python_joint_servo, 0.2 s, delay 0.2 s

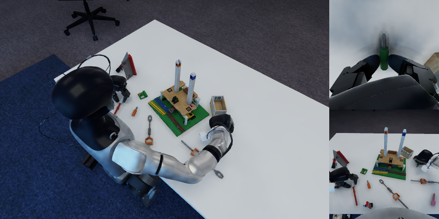R joints -43 -57 49 36 -57 -23 -19, 388 -248 13, 32 -23 -92, 61 79 1, 12, tips -12 75 127, -12 95 124, -49 43 59. L joints -17 68 -30 30 34 -71 16, 211 215 13, -16 -31 -94, 42 -88 22, 25, tips 7 65 126, 8 98 133, 46 40 57. Camera -106 -358 794, 43 39 -81, 67 -74 0
right.servo_j([-0.744, -0.989, 0.859, 0.629, -0.990, -0.404, -0.325])
right.gripper.move(0.012)
right.move_thumb(-0.012, 0.075, 0.127)
right.move_index(-0.012, 0.095, 0.124)
right.move_middle(-0.049, 0.043, 0.059)
left.servo_j([-0.290, 1.194, -0.528, 0.529, 0.602, -1.235, 0.281])
left.gripper.move(0.025)
left.move_thumb(0.007, 0.065, 0.126)
left.move_index(0.008, 0.098, 0.133)
left.move_middle(0.046, 0.040, 0.057)

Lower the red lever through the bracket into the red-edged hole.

right.servo_j([-0.693, -1.040, 0.814, 0.462, -0.933, -0.312, -0.190])
right.gripper.move(0.000)
right.move_index(-0.012, 0.095, 0.125)
left.servo_j([-0.282, 1.184, -0.528, 0.514, 0.618, -1.213, 0.282])
left.gripper.move(0.000)
left.move_thumb(0.005, 0.072, 0.124)
left.move_index(0.007, 0.091, 0.130)
